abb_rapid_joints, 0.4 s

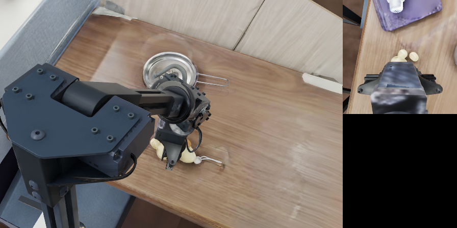R joints -5 15 37 20 45 -125, 252 -5 19, -6 19 -98, 97 25 -1, 22. Camera -4 -120 617, 46 21 -86, 41 -91 0
MoveAbsJ [-5.4,15.3,37.3,20.0,45.4,-124.9], vmax, fine, tool0;
g_MoveTo 22.2;

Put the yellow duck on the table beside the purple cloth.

MoveAbsJ [-5.2,15.3,37.3,20.1,45.4,-124.9], vmax, fine, tool0;
g_MoveTo 55.6;
